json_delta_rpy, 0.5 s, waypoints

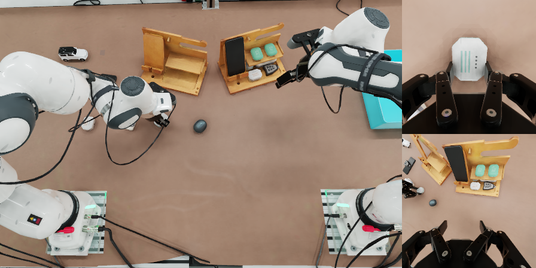R 416 -257 217, 8 32 -94, 41 -87 -26, 88. L 356 229 17, 6 -4 -100, -59 -81 0, 46. Camera -48 26 1045, 32 2 -95, -1 -100 -3

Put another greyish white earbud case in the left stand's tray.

{"left": {"position": {"x": -1.2, "y": 1.7, "z": 1.0}, "grip": 0.08}}
